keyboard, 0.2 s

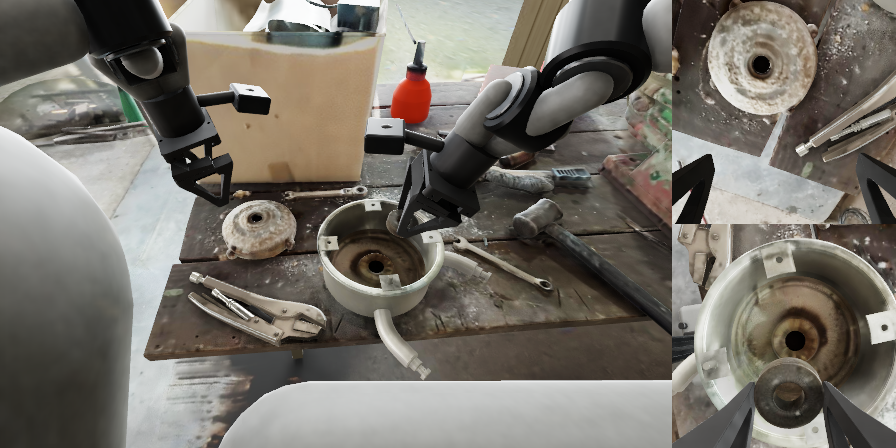R 93 310 310, -42 91 5, 14 2 99, 41. L -174 292 370, 13 99 6, 47 -1 -88, 89. Base. Camera 452, 0 72 70, 100 0 0

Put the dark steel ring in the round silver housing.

R> a22 r7 w7 i1 q9 j1 x41
